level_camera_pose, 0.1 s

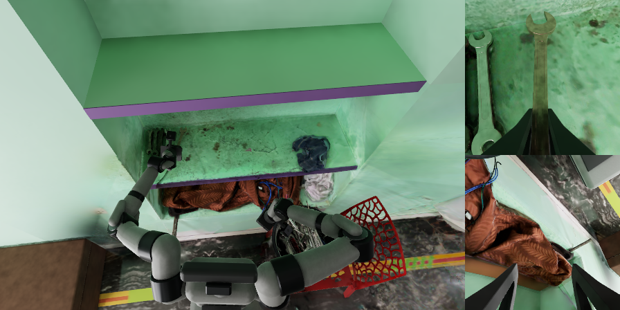R 147 1134 379, -20 97 16, -61 0 -79, 49. L -277 1064 728, 12 61 78, 99 1 -16, 14. Camera 1121, 0 84 54, 100 0 0
R537783345480597516439500421049 L431766432512561578599501484014

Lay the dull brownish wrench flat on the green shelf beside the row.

R537783345480597516439501421050 L428770436501562578600500498000
